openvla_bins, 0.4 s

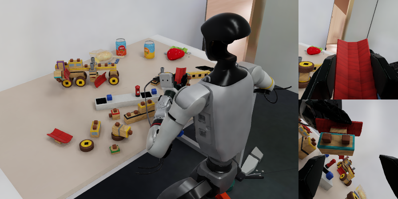R 196 -92 1279, -91 -18 -36, 16 -98 8, 78. L 125 -97 1230, 40 -75 53, 83 5 -56, 44. Camera 754, -1 -84 -54

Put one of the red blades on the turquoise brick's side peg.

107 103 152 159 161 160 240 59 150 94 94 91 110 93
